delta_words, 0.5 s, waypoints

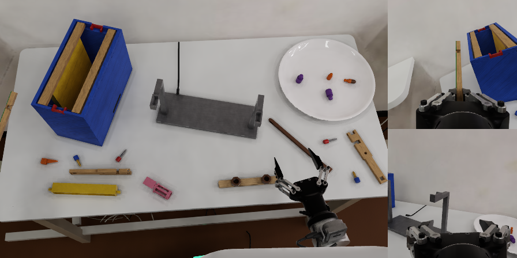R 249 889 323, -23 19 96, 96 -9 25, 90. L -489 851 331, 3 40 91, 91 36 -19, 12. Camera 1081, 0 91 40, 100 0 0

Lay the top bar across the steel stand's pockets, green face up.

L right 186 up 39 away 10 tipaway 21 cw 21 tipleft 19 close 12
